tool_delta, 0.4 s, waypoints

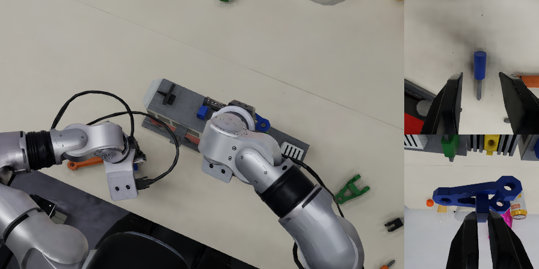R 72 699 215, 28 84 46, -90 7 42, 9. L -147 900 171, 6 100 -5, -99 5 -15, 35. Camera 946, 0 97 25, 100 0 0

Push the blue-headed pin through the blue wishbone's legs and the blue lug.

R500500500500500500491 L501500531499501499501
